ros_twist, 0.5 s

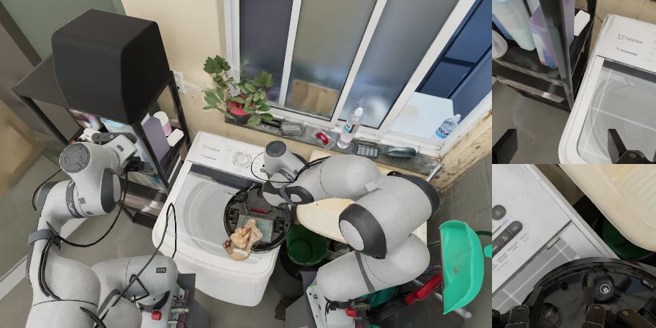R 411 -142 332, 12 -12 -98, -88 -48 -5, 42. L 350 389 593, 47 1 -88, 0 -100 -1, 88. Camera -171 9 1438, 53 -1 -85, -1 -100 1

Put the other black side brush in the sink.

right_twist: {linear: {x: -0.019, y: 0.146, z: 0.004}, angular: {x: 0.05, y: 0.00, z: 0.26}}
right_gripper: {position: 0.042}
left_twist: {linear: {x: 0.000, y: 0.000, z: 0.000}, angular: {x: 0.00, y: 0.00, z: 0.00}}
left_gripper: {position: 0.088}
